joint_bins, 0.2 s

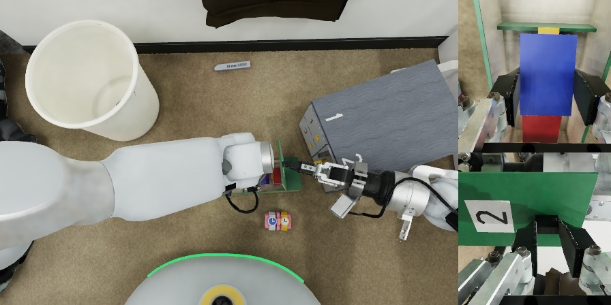R joints -38 46 -36 62 -80 32 53, 402 -76 241, 25 96 -14, -1 14 99, 22. L joints 1 -84 91 -58 126 -36 -15, 398 -7 37, 0 -11 -99, 99 10 -1, 46. Camera 306 1 860, 19 8 -98, 3 -100 -7

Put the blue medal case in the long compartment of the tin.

128 128 128 128 128 128 128 22 130 126 128 132 129 129 127 87
